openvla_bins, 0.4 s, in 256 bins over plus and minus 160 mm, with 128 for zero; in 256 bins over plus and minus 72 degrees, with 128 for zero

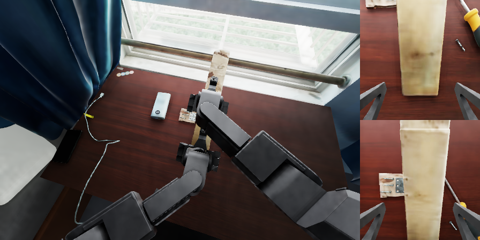R 110 -43 659, 12 10 99, 96 23 -14, 100. L 71 133 619, 13 8 99, 96 22 -15, 99. Base. Camera 684, -2 -50 -87

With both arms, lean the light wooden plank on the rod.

131 127 127 129 129 128 255 128 128 127 128 128 128 255 128 128 128
